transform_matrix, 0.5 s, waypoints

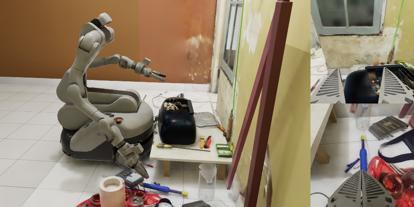R 359 -457 94, 61 -9 -79, -13 -99 1, 0. L 408 246 515, 93 1 -37, 0 -100 -1, 119. Camera 549 -1830 1065, -9 93 -34, 99 10 0
right matrix: 0.781 -0.133 0.610 0.359 -0.101 -0.991 -0.087 -0.457 0.616 0.006 -0.788 0.094; gripper: 0.000
left matrix: 0.366 0.002 0.931 0.408 -0.009 -1.000 0.005 0.246 0.931 -0.010 -0.366 0.515; gripper: 0.119

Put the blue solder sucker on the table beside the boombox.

right matrix: 0.782 -0.112 0.613 0.345 -0.088 -0.994 -0.070 -0.466 0.617 0.001 -0.787 0.072; gripper: 0.050
